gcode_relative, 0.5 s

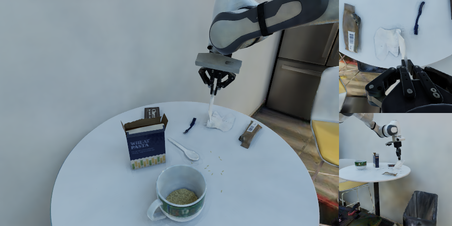R 677 -247 125, 10 -9 -99, 98 16 9, 8. Camera 434 443 508, 45 -70 -55, -85 -52 -3

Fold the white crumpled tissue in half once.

G91 G1 X-17.2 Y-1.1 Z3.0 A-0.2 B0.0 C-1.2 S0.0
